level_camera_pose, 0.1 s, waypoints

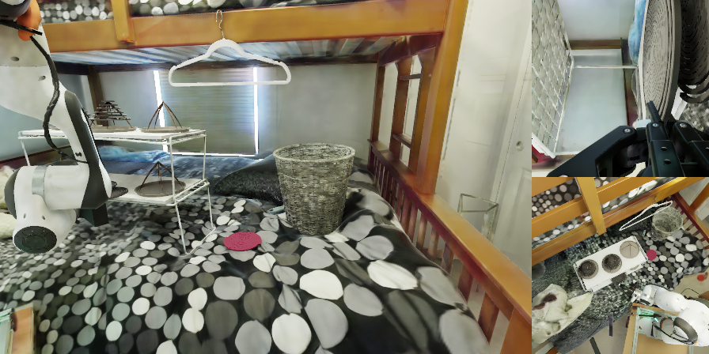R -593 290 809, -37 2 93, -3 100 -4, 5. Camera 587, -1 31 95, 100 2 0
R352572452463502593497600496005

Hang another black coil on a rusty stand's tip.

R359561439456504590501600496000
